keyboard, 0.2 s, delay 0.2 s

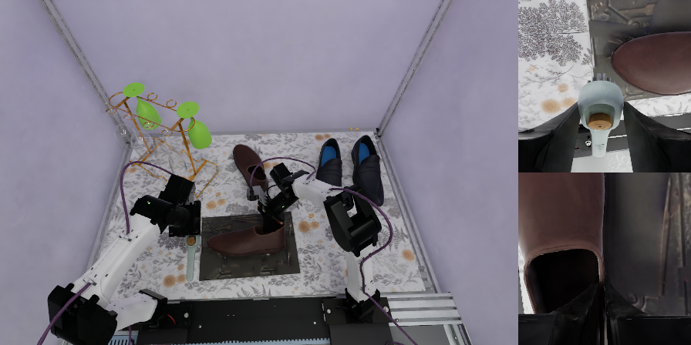R 16 920 390, -68 66 -32, 2 45 89, 3. L -214 818 336, 11 94 33, 99 -12 1, 43. Camera 973, 0 83 56, 100 0 0

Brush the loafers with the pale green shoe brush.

R> d7 r15 s3 i4 e3 l1 x3 L> a28 f3 s6 i2 l2 x43
